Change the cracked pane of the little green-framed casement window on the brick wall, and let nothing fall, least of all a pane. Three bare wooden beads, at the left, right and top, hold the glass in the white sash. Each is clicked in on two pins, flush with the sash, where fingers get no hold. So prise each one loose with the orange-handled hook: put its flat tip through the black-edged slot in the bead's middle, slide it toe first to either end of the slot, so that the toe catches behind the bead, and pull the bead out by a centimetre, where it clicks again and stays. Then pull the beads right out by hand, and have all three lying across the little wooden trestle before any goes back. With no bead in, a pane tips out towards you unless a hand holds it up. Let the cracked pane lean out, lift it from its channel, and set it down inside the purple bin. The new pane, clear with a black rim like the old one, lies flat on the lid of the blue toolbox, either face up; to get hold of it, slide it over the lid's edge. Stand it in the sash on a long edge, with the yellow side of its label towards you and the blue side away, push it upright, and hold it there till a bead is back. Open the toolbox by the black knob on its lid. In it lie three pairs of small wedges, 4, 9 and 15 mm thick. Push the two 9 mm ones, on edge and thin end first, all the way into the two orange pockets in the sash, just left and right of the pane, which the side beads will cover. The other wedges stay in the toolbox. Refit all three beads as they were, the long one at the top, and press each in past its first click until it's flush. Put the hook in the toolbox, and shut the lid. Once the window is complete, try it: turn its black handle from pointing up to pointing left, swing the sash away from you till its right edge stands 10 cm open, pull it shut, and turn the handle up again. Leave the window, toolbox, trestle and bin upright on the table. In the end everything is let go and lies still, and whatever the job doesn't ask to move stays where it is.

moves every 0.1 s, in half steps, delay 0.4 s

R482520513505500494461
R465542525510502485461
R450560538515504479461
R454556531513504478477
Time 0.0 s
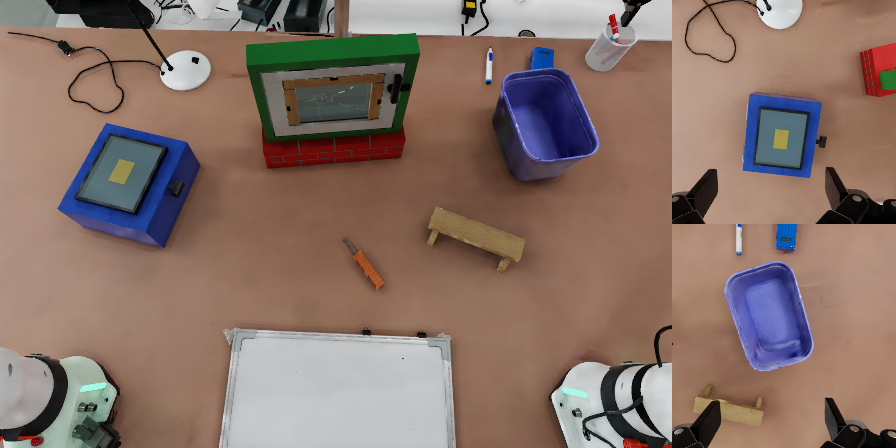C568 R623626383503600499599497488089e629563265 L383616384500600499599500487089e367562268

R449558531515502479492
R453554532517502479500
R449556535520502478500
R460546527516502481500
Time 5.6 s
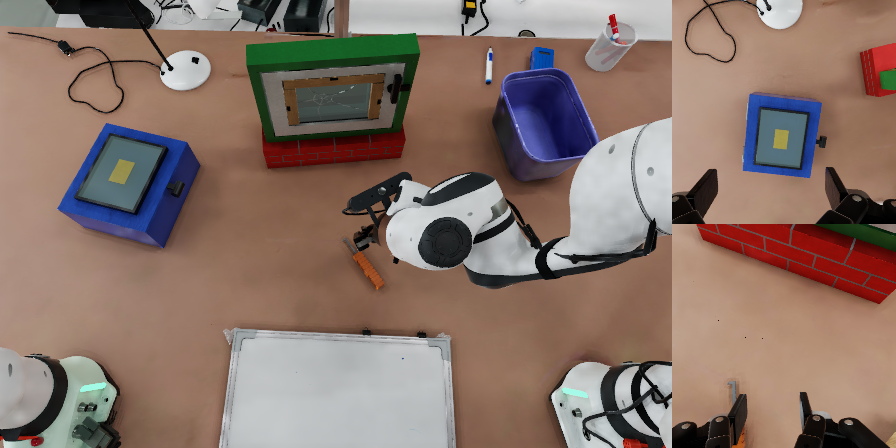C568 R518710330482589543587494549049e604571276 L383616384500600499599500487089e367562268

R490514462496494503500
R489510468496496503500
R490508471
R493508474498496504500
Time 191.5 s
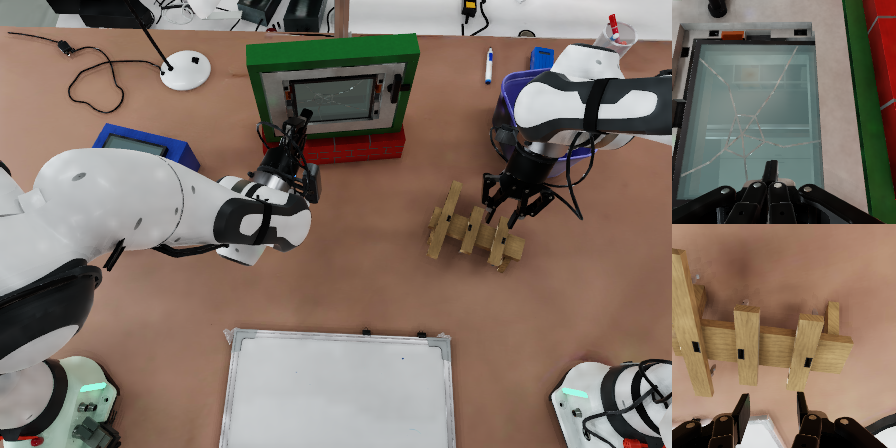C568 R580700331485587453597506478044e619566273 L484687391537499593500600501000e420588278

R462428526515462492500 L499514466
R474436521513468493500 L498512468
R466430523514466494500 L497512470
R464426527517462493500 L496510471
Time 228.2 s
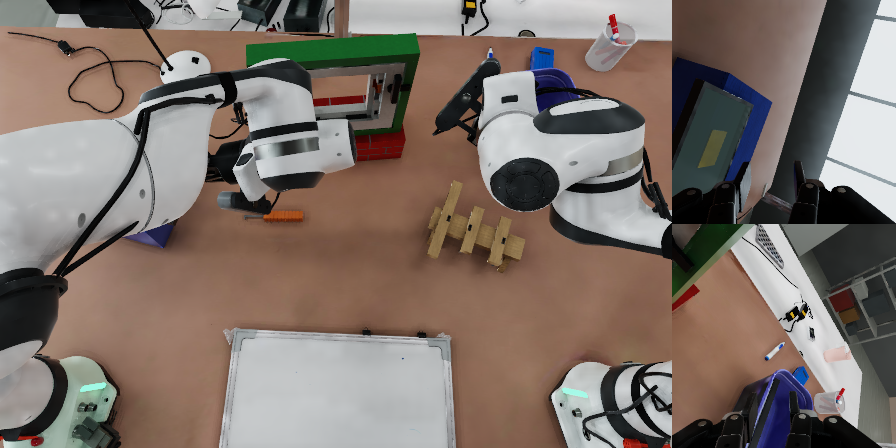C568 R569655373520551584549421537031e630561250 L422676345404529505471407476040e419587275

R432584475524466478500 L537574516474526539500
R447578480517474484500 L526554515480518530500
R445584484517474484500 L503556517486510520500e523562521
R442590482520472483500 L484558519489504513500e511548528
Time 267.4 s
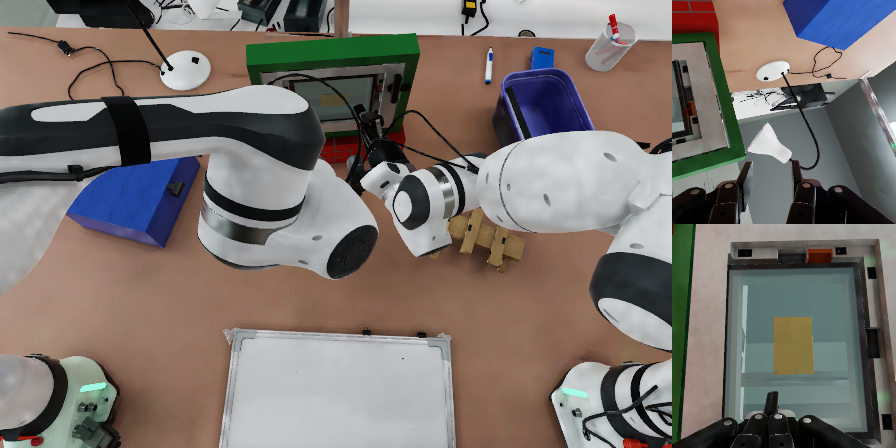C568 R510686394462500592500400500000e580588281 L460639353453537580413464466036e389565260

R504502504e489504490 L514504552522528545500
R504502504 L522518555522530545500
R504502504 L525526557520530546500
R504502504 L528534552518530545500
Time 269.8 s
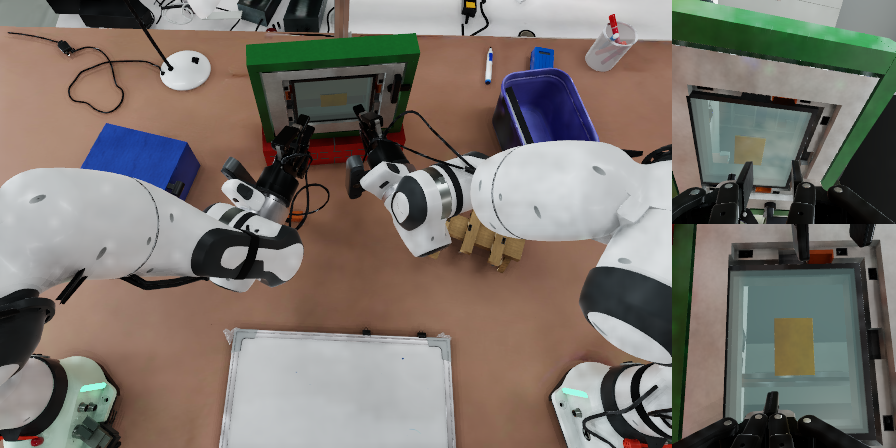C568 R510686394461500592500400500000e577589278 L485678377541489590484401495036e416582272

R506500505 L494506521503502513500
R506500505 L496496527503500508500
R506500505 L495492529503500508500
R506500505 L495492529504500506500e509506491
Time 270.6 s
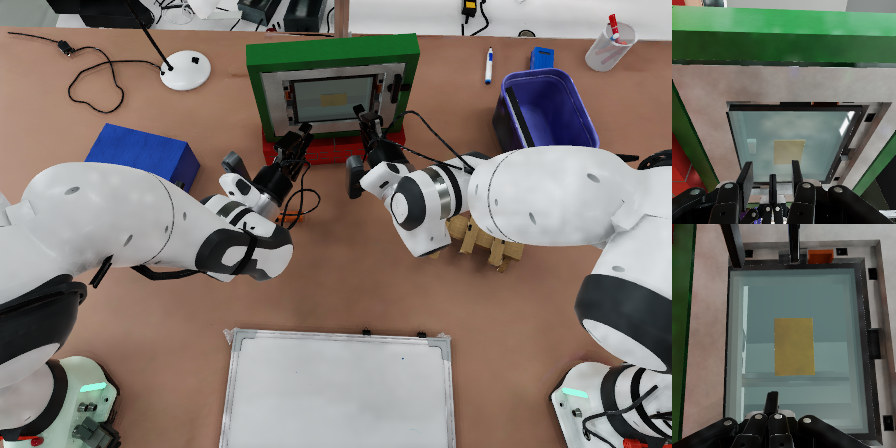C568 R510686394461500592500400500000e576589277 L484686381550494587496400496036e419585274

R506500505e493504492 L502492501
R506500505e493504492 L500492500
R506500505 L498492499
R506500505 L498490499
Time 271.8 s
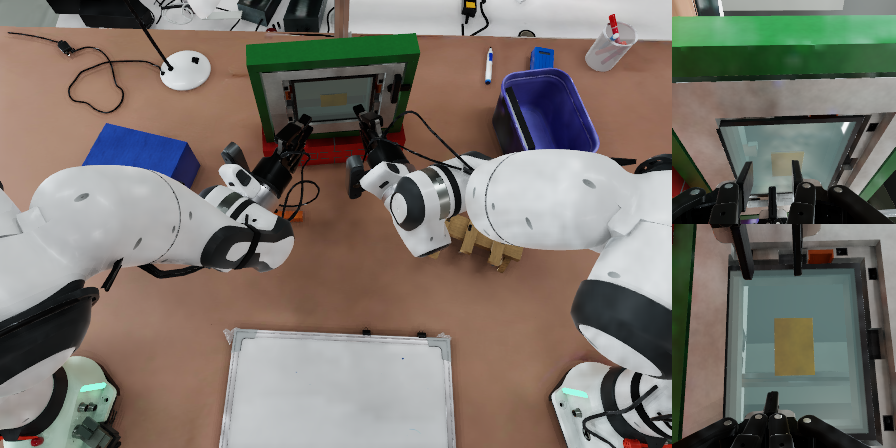C568 R510686394461500592500400500000e576590276 L484686384550494587499400494036e420586273

R506500505
R506500505
R506500505
R506500505
R506500505 L500498500500500500464
R506500505 L500498500500500500464
R506500505 L500498500500500500466
R506500505 L500498500500500500482
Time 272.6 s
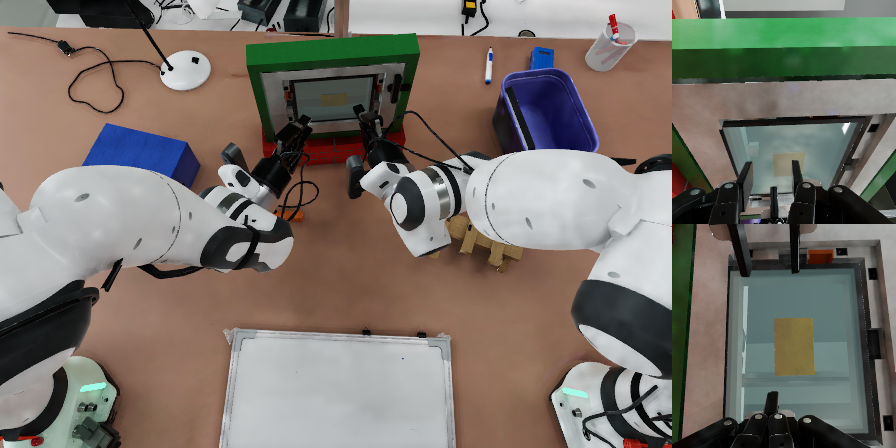C568 R510686394461500592500400500000e576590276 L484686384550495587499400494036e420586273

R506500505
R506500505
R506500505
R506500505
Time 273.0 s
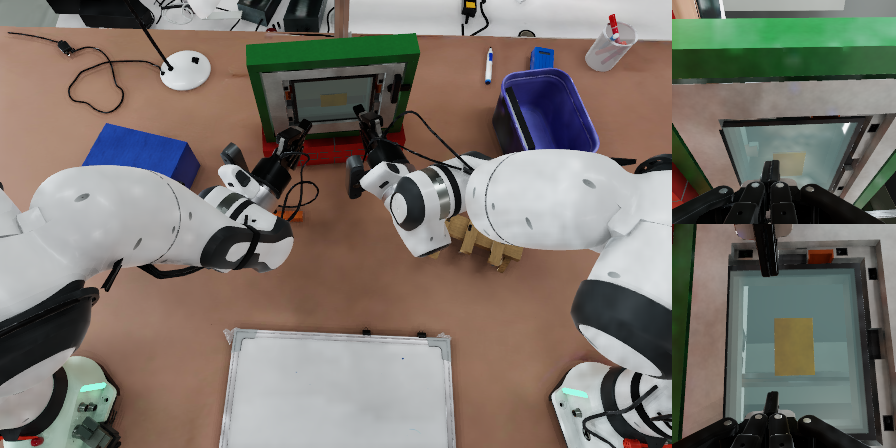C568 R510686394461500592500400500000e576590276 L484686384550495587499400494000e420586273

R506500505
R506500505
R506500505
R506500505
R506500505 L499498515498500499500
R506500505 L500498531
R506500505 L498498539
R506500505 L498498544496498498500
R506500505 L502502541e517518502
R506500505 L504504538e522522495
R506500505 L509508527
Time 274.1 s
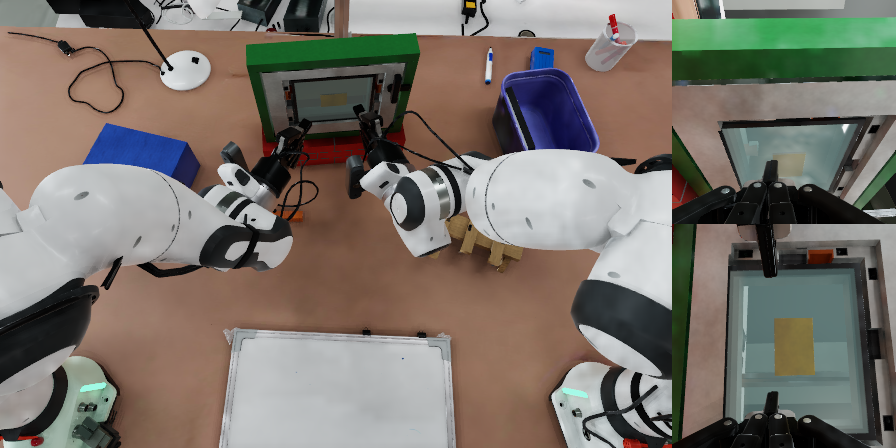C568 R510686394461500592500400500000e576590276 L483686386550494586499400494000e420586274

R506500505 L513510515
R506500505 L516514508
R506500505 L515514505
R506500505 L515512505
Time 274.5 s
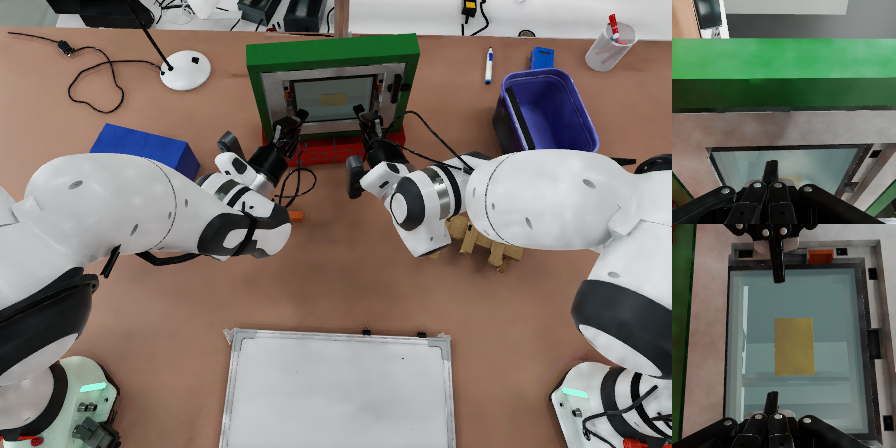C568 R510686394461500592500400500000e576590276 L481684391549495587498400496000e420587275

R506500505 L514510507
R506500505 L513510506
R506500505 L509508504
R518500478 L504506502
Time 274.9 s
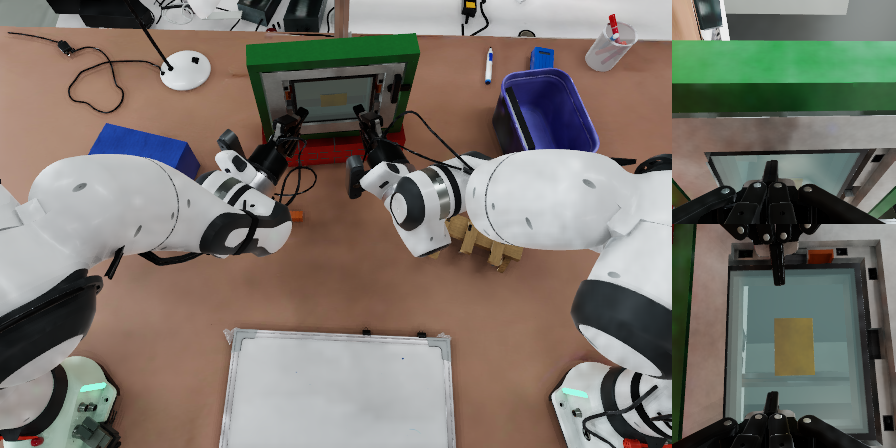C568 R510686394462500592500400500000e576590276 L482685391549495587498400496000e421587275

R528500449
R543502423498506504500 L495498502
R553500399496510507500 L495496502
R550492404496510507500 L495496502e509504487
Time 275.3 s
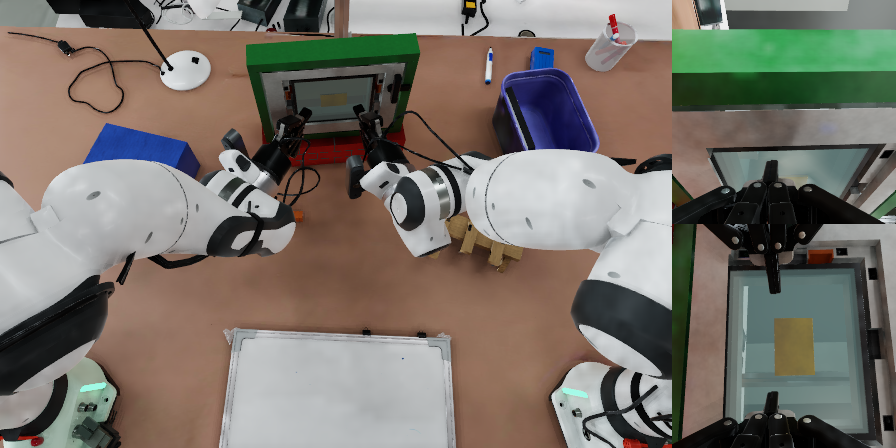C568 R510686394462500592500400500000e575589276 L484686391550496586498400496000e422589274

R553488408490516515500 L495496502e511506483
R558488415483524521500 L495496502
R551486434486520520500 L495498502
R550488440485524521500 L493500501
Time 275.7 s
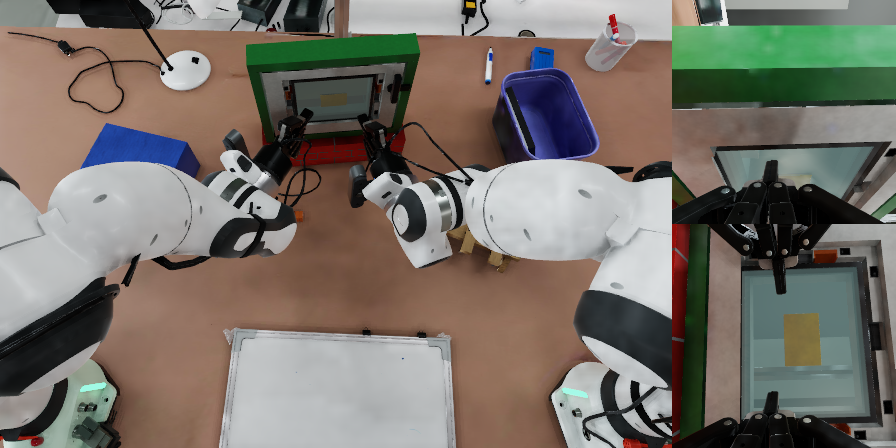C568 R514689386465501594502400502000e575588273 L484686391550496586498400496000e423590273

R552490445481526524500 L495502502
R544492453484522519500 L495502502e514512485
R539494453484520519500 L495502502e518512482
R540496455482520518500 L496502503
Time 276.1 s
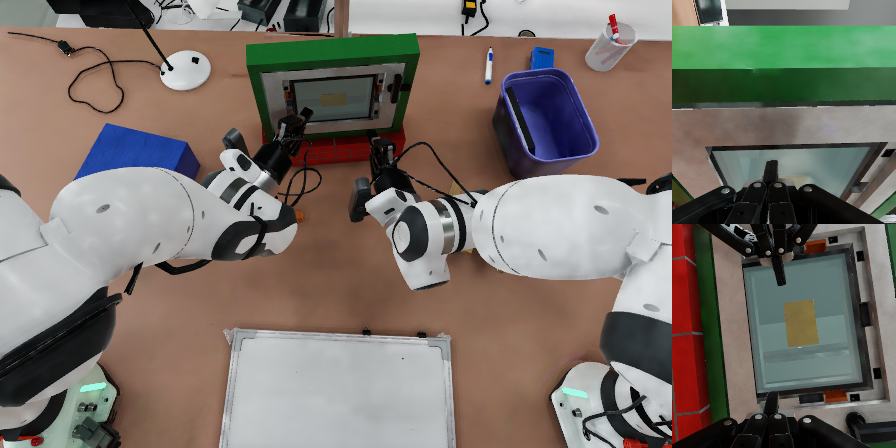C568 R518690379475505597512401508000e577585270 L484686391550496586498400496000e424590272

R542498456482520518500 L497502501
R535496461487514513500
R534496463488514512500
R536496464488514512500 Le512508486
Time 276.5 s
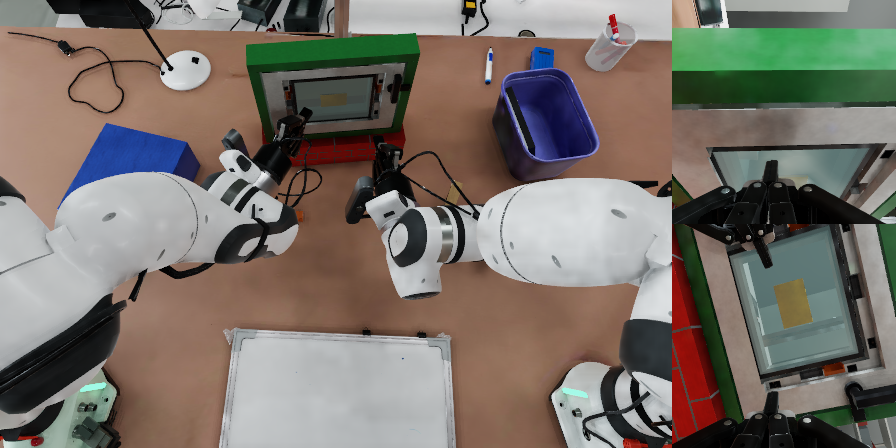C568 R522691376486510598524404513000e579583268 L484686391550495587498400496000e425591270

R537498462485516513500 Le512510484
R537498462485516513500
R533496465486512511500
R529494470490508506500
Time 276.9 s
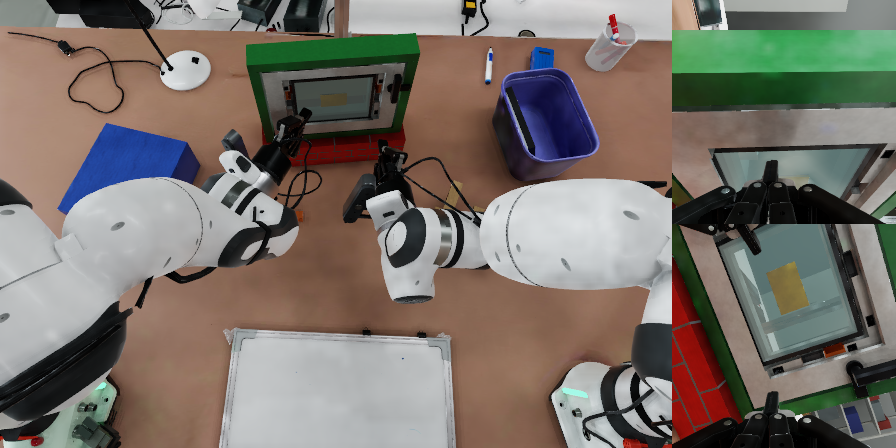C568 R524691374493514599533407516000e580582268 L484686391550495587498400496000e427592269

R527492473492504503500
R526494475496504500500
R526494475
R526494475
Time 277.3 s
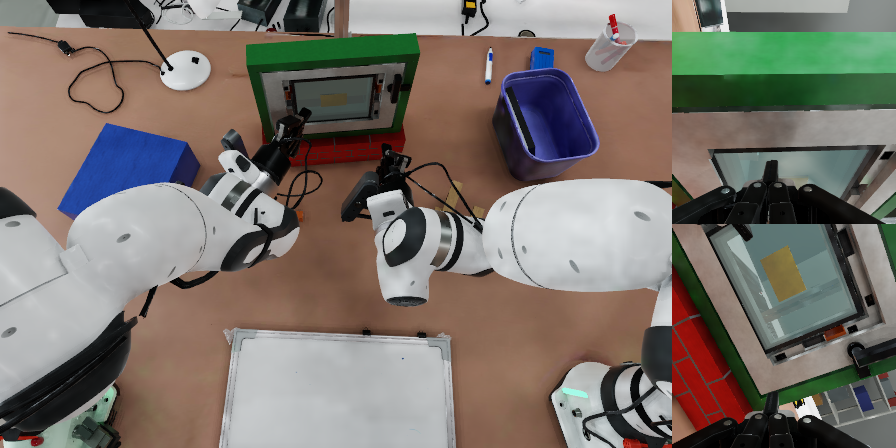C568 R526692372498519598540410518000e581581267 L483686391549496587498400496000e428592267

R522492478
R519488485
R513488493
R505492498
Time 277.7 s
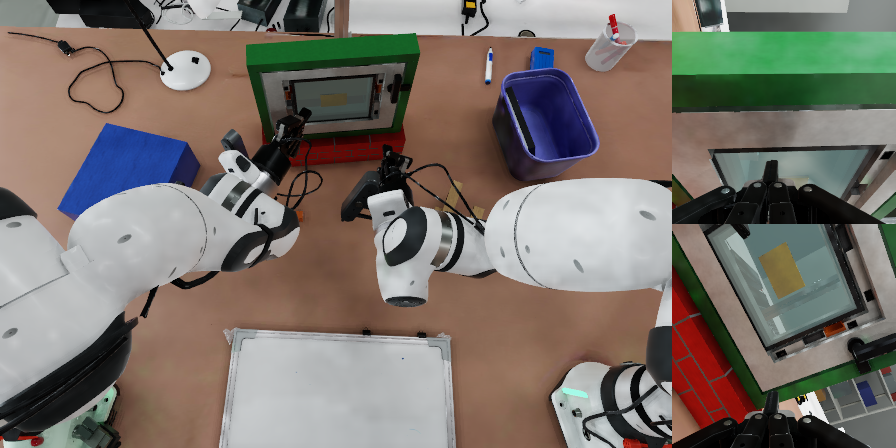C568 R527693371499520598540411519000e582580267 L483686391549496587498400496000e428593267

hold
R496504503
R496506503
R506510496491510509500
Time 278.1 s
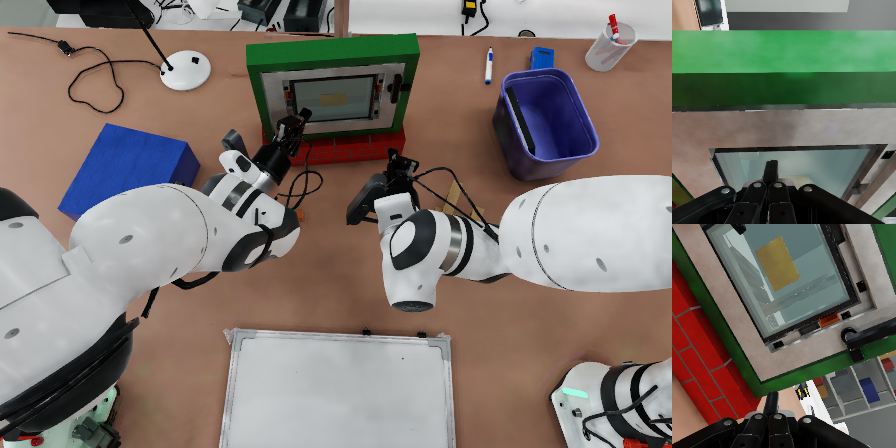C568 R530691369499521598541411520000e585578267 L484686391549496587498400496000e428593267

R515516487484520519500
R521518479478528527500
R521516477474530534500
R521512477474532539500 Le512510486
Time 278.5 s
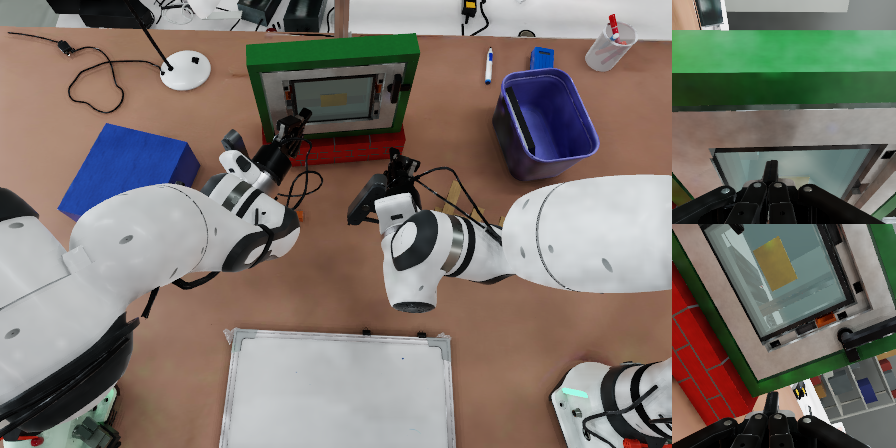C568 R530691369501521598541411519000e585577266 L484686391549496587498400496000e428593267

R522512478474532539500 Le513512482
R522512478473534540500
R522514478473534540500
R523516476475534541500
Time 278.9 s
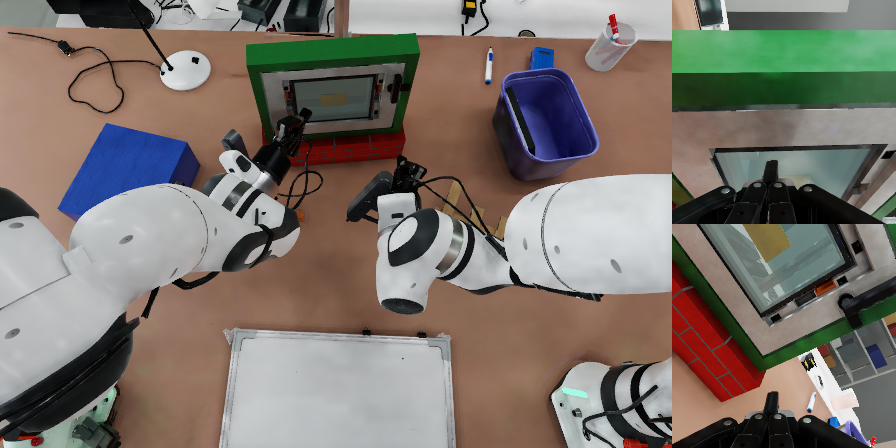C568 R535694365513532594554418521000e587576266 L484686391550496587498400496000e428593266

R523516476475534541500
R525516472476534539500 Le509510487
R528516471476534539500 Le512512484
R529514470476534539500
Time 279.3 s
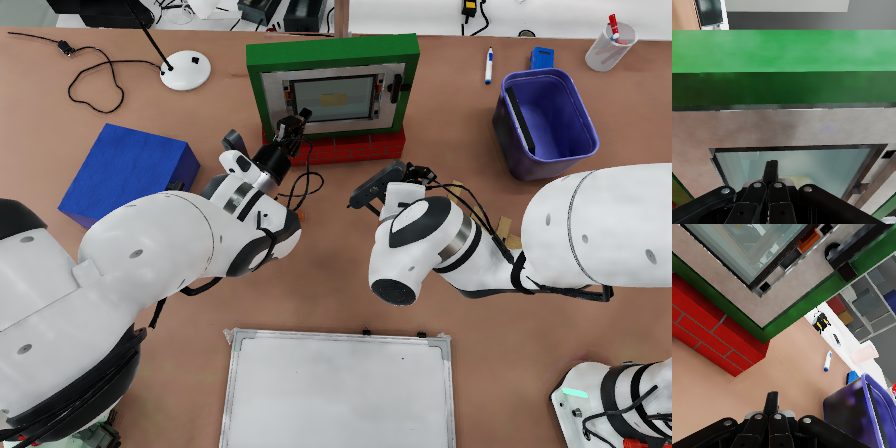C568 R540696361523547585570431519000e591573266 L484686391550496587498400496000e430594264

R529514470478536540500
R527512469478536540500
R527512469478536540500
R527512469478536540500 Le508510488
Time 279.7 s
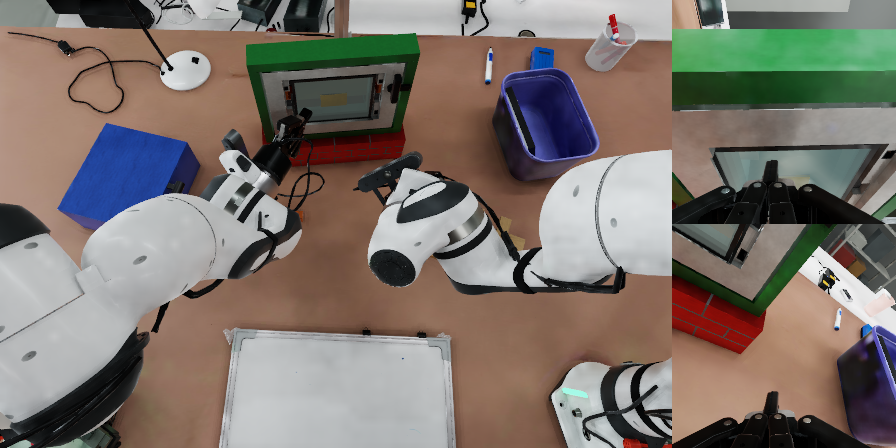C568 R544699357529562573583446513000e596571267 L484686391550496587498400496000e430595263

R527512469478536540500 Le509512487
R529512470476536539500
R529510470476536539500
R528508471477536538500
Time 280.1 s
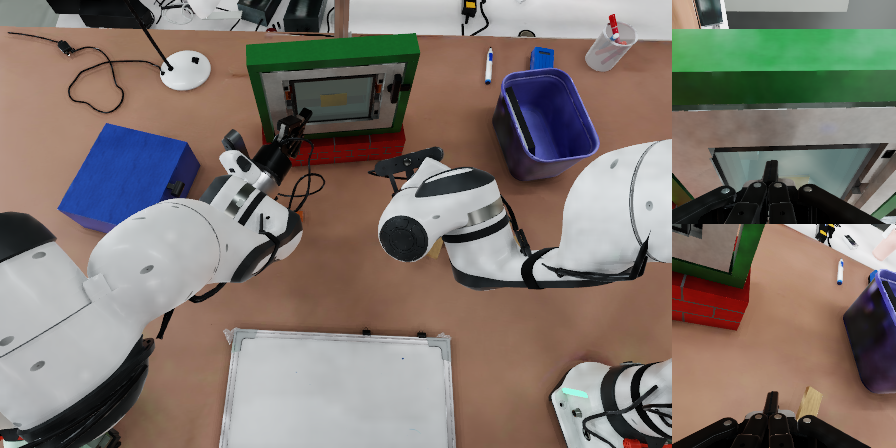C568 R549701352530575559592462502000e601569267 L484686391550496587498400496000e432596262

R529508474477536538500
R526506475480532535500 Le507510490
R523504480482528531500 Le509512487
R519502485486524529500
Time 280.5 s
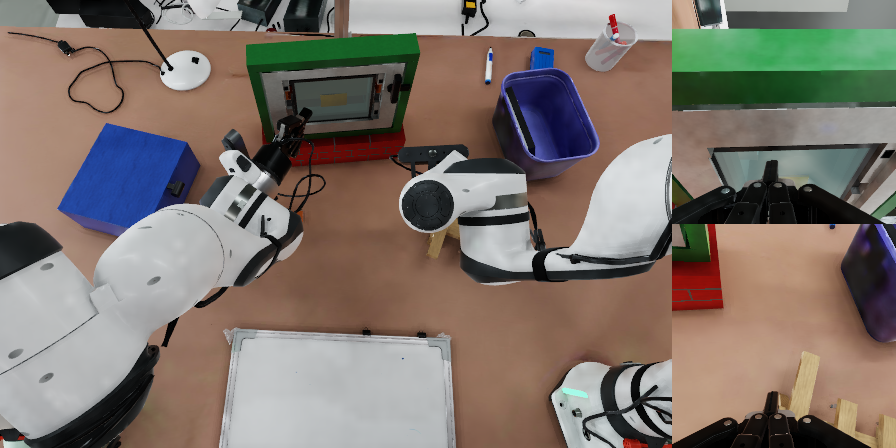C568 R554704347526587543597478487000e606567266 L484686391550495587498400496000e433597260

R511498492492516521500
R509498496494514517500
R507498495494514517500
R507498495493514519500 Le507510490
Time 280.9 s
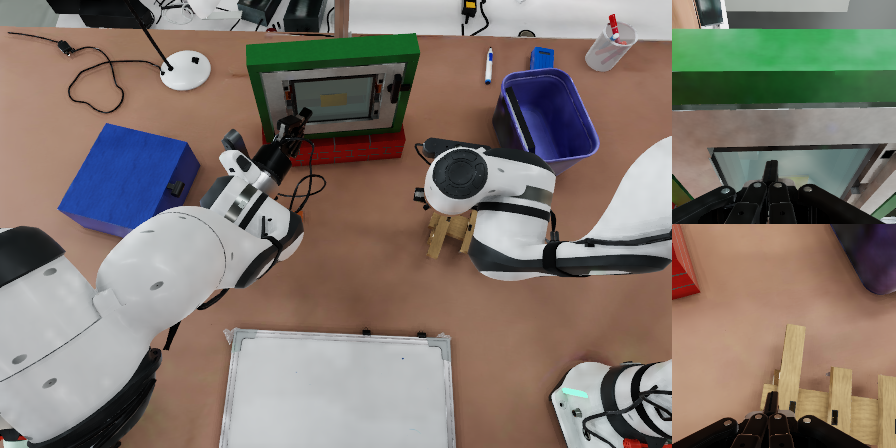C568 R558706343519594529596489473000e610566266 L484686391550496587498400496000e433598259

R511498496493516519500 Le508512488
R512496499494514517500
R507494504498510513500
R502492505500504509500
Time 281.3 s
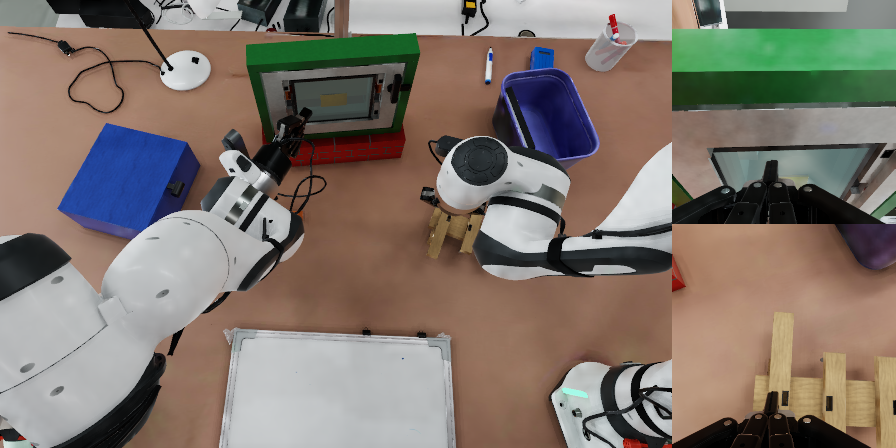C568 R559707341514596523594494467000e613565265 L484686391550495587498400496000e434599258

R498492508503502508500
R496492507503502508500
R497492510504502506500
R498492508
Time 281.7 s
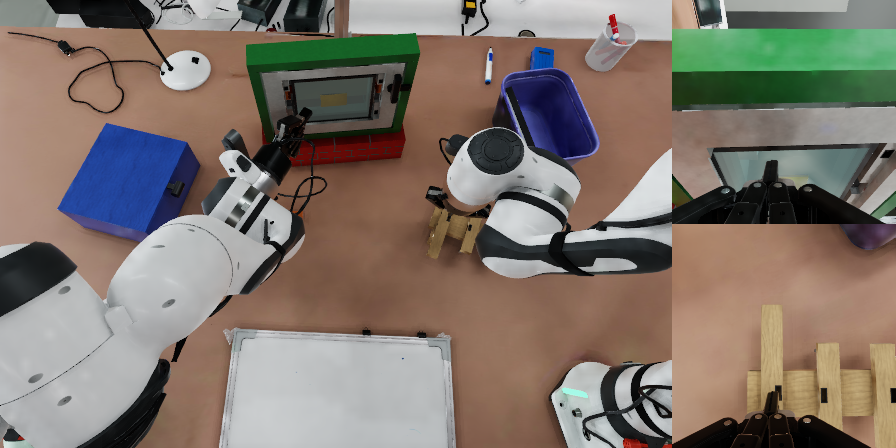C568 R561707340511598518592497462000e614565265 L484686391550495587498400496000e435600257

R500494504
hold
hold
hold
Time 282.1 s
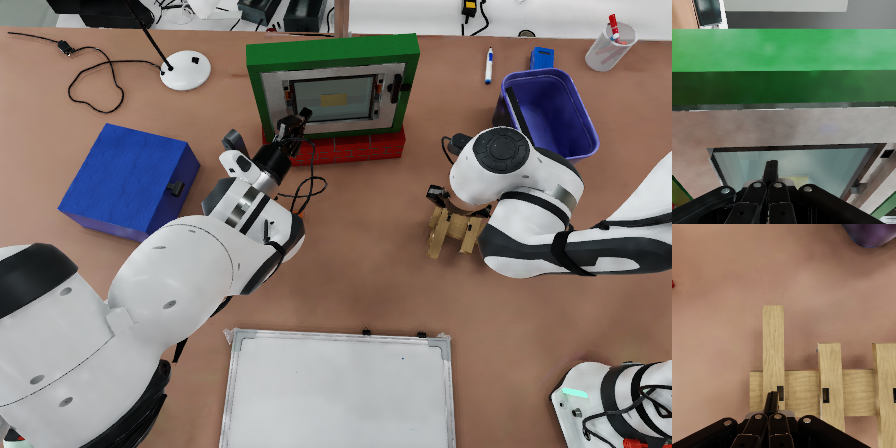C568 R561707341509598519592499461000e615564265 L484686391550495587498400496000e435600257

hold
hold
R497508501500498500540
R496516500500500500540
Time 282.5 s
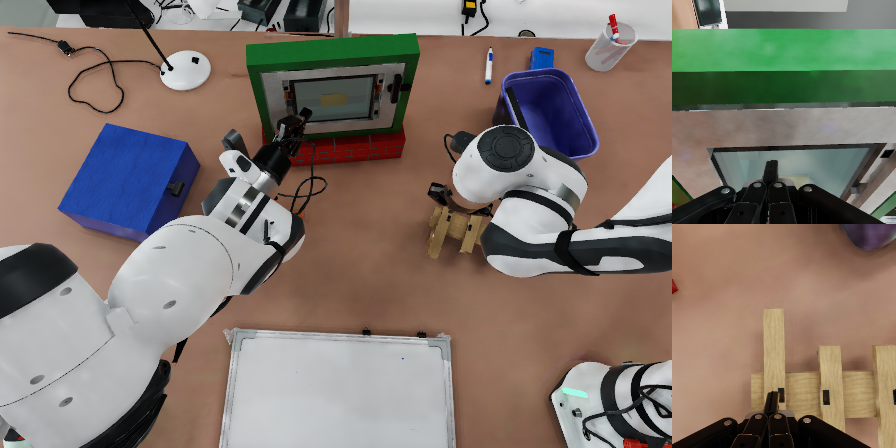C568 R561706341508598520592500461000e615564264 L484686391550495587498400496000e435600257

R497524501500500500540
R496532503499500497531
R496542504499500497520
R495548506499502497507
R496550509
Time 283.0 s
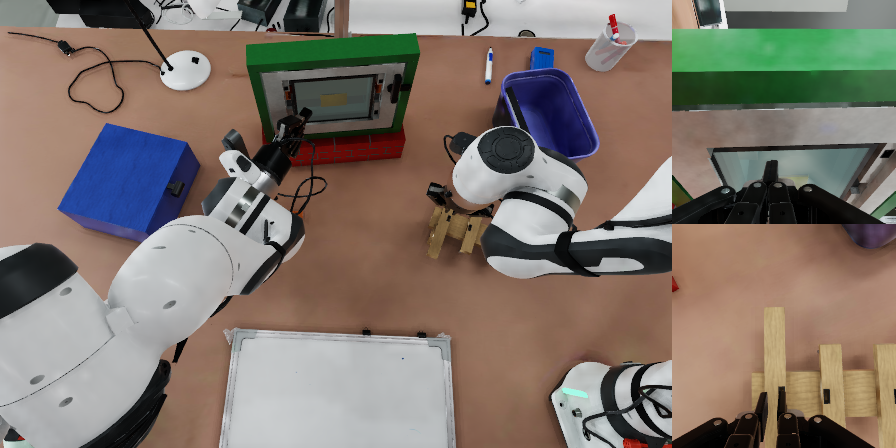C568 R561706340507598520592501461025e615564265 L484686391550495587498400496001e435600257

R496546509
R496542509
R495538511
R495530511
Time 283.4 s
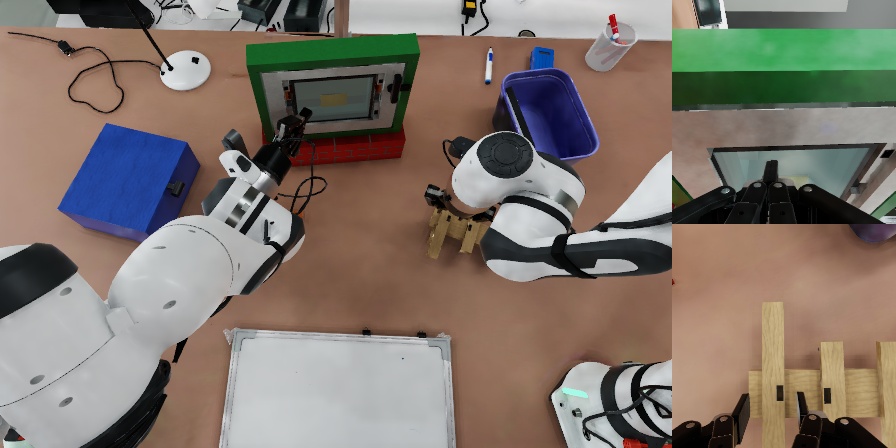C568 R561710340507598519592501462045e613565266 L484686391550495587498400496000e435600257

R495530511
R494530513
R494526513
R494524513
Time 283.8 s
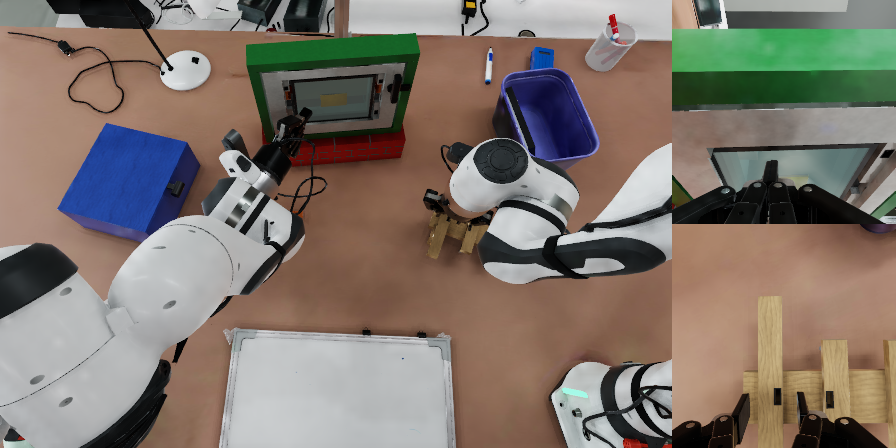C568 R561714339507598518592500462045e611566268 L484686391550495587498400496000e435600257

R494520513
R494516513
R493514514
R493514514
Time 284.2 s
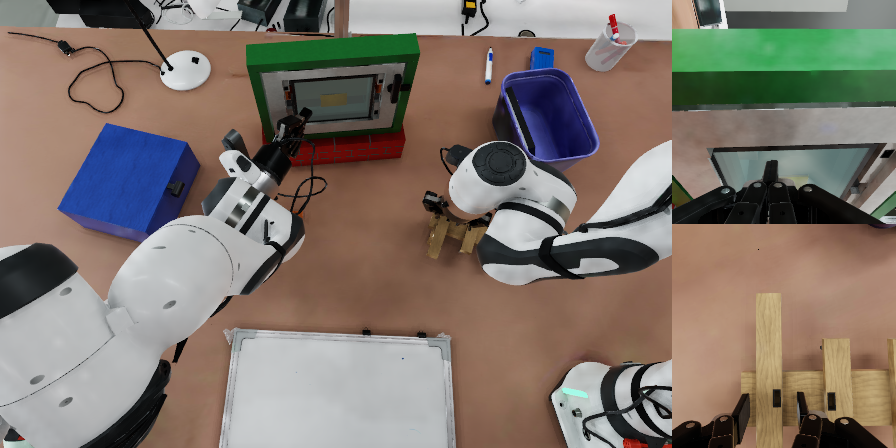C568 R561716339507598518592501461045e610567269 L484686391550495587498400496000e435600257

R494514513
R496512509
R497508505
R498504504
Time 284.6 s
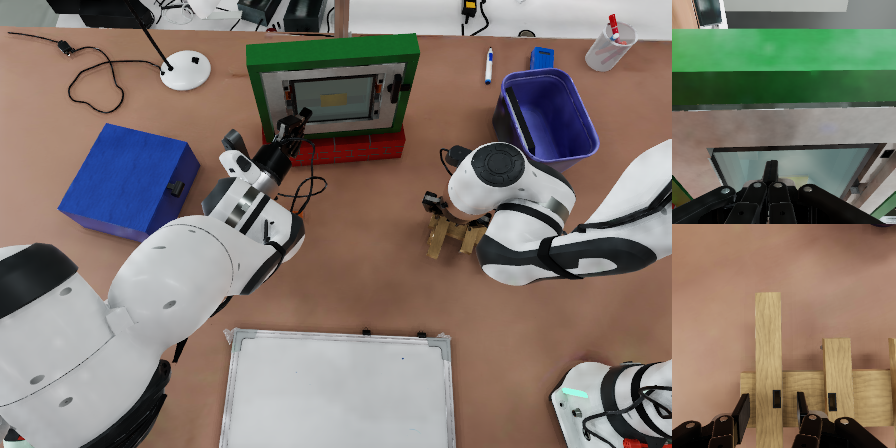C568 R561716340507598519592500461045e609567270 L484686391550495587498400496000e435600257

hold
R503496499
R504496497
R504496497
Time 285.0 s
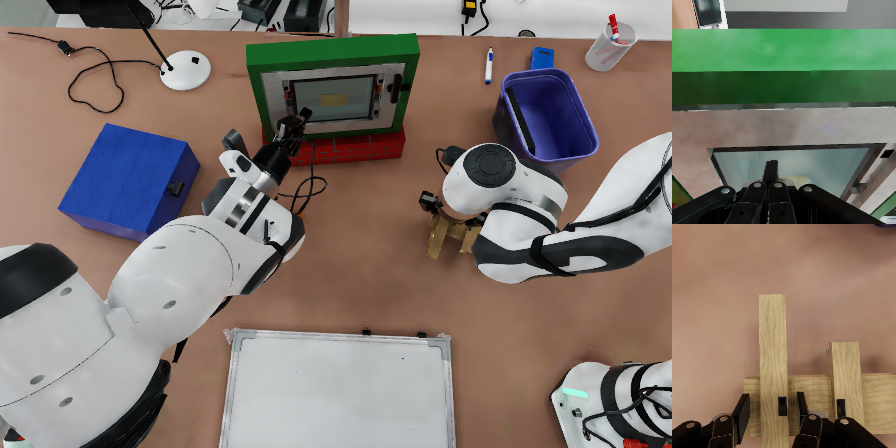C568 R560718341509598519592499460045e607568271 L484686391550495587498400496000e435600257

R502496496
R502496496
R502496496
R502496496
R502496496
R502496496
R502496496
R502496496
R502496496
R502496496
R502498496
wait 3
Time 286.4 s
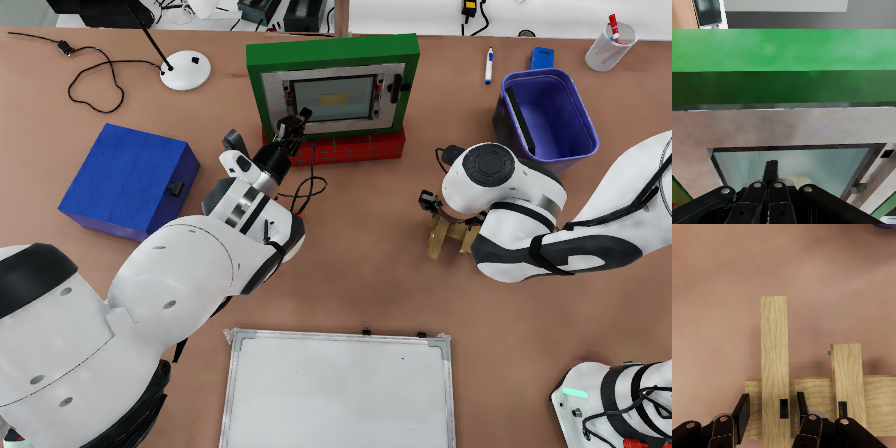C568 R560718341509598519592500460044e607568271 L484686391550495587498400496000e435600257

hold
hold
R499500502500498500460
R499500502500498500460
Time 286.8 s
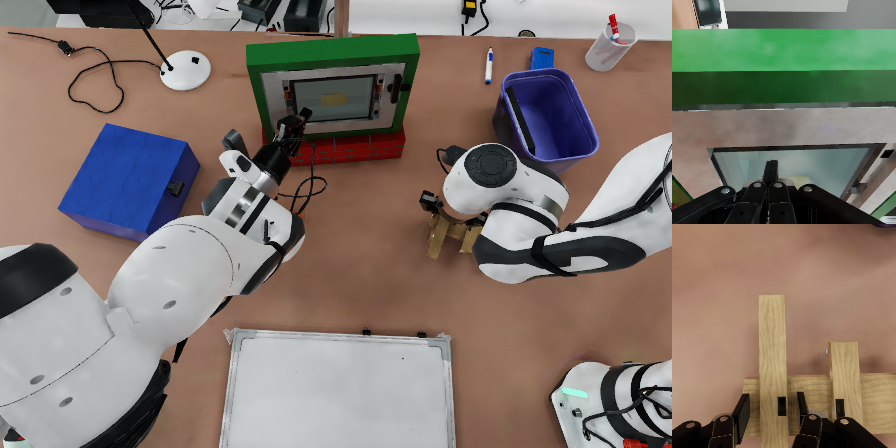C568 R560718341509598519592500460044e607568271 L484686391550495587498400496000e435600257

R499500502500498500460
R499500502500498500471
R499500502500498500476
R499500502500498500476
R499500502500500500476
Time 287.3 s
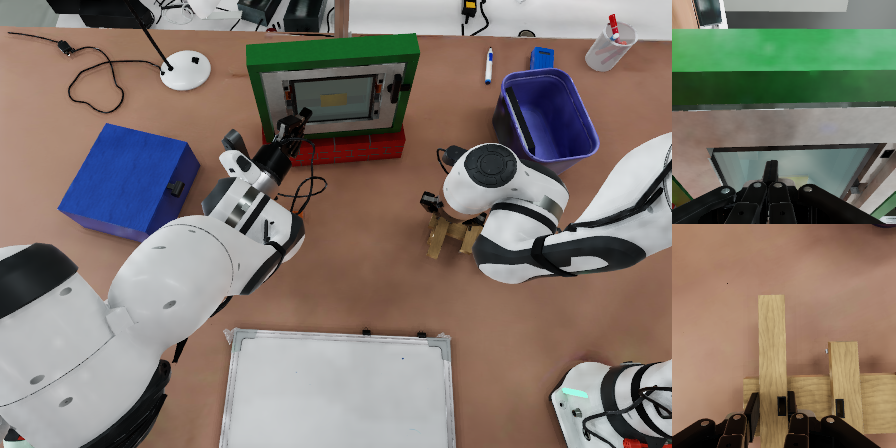C568 R560718341509598519592500460024e607568271 L484686391550495587498400496000e435600257

hold
hold
hold
hold
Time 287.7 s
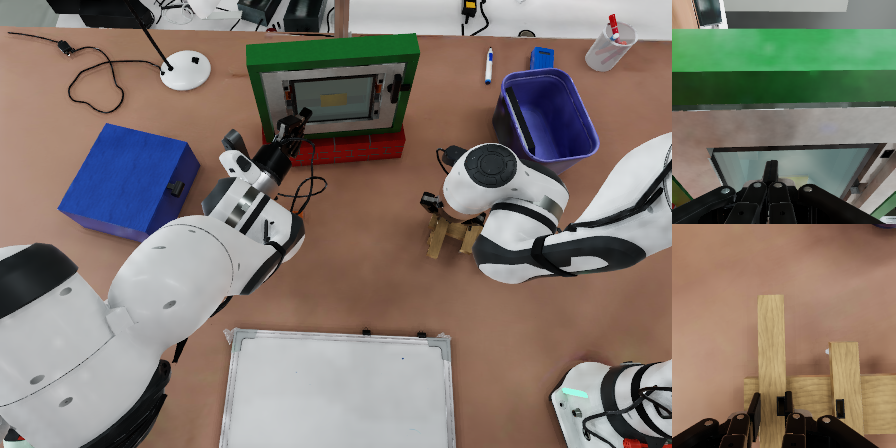C568 R560718341508598519592500461024e607568271 L484686391550495587498400496000e435600257

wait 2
R500476500
R500454500
R497422501504498497490
R496400500504494493490
R483384498511484483490
R473378500517474475490
R462384499522470469490
R454394497523470467490
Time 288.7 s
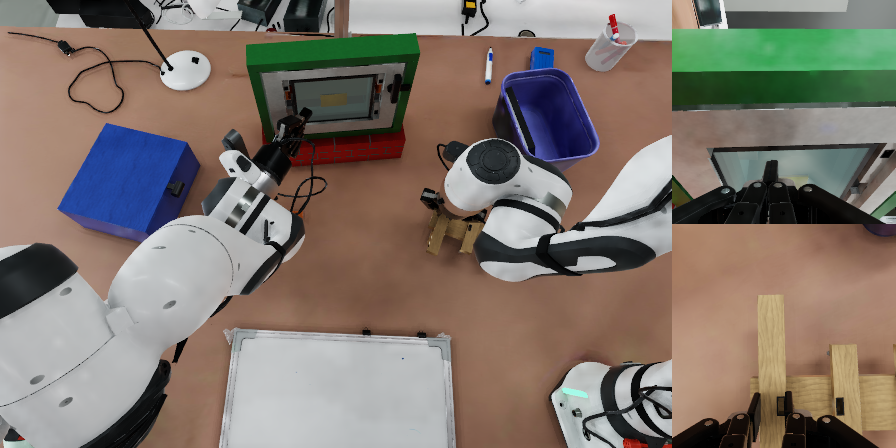C568 R559711342508597521592500461024e611566267 L484686391550495587498400496001e435600257

R452402498524470465490
R452406503524470465490
R452406507526470466490
R452404507526470466490
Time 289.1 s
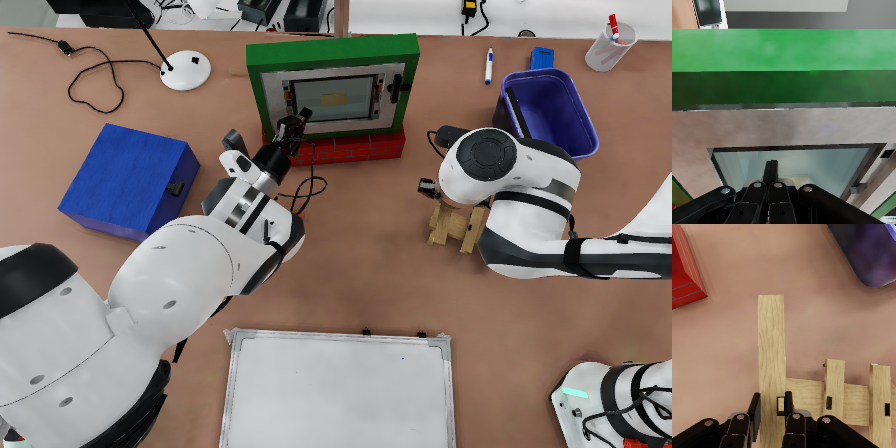C568 R555693342517593532597491476024e617563260 L484686391550495587498400496001e435600257

R452402507526468466490
R453400505524468465490
R453402505525466463490
R452402507525466463490
